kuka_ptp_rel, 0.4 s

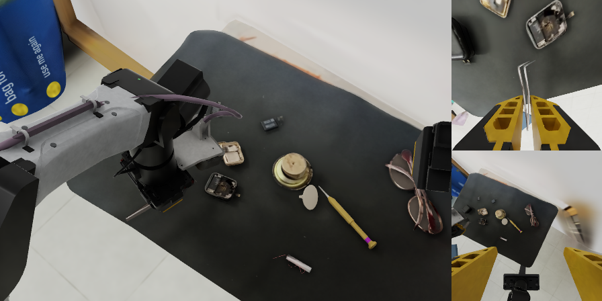R joints -12 77 97 -83 -5 -11, 277 -274 310, 47 -1 -88, 0 -100 1, 94. L joints -24 108 75 -58 1 22, 312 93 50, -1 0 -100, -71 -70 1, 8. Camera -20 -50 819, 48 7 -88, 14 -99 0

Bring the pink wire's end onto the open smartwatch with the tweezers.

L: PTP_REL {A1 -15.05, A2 1.65, A3 2.58, A4 -2.83, A5 -0.08, A6 -7.27}
L: GRIP(7.5)
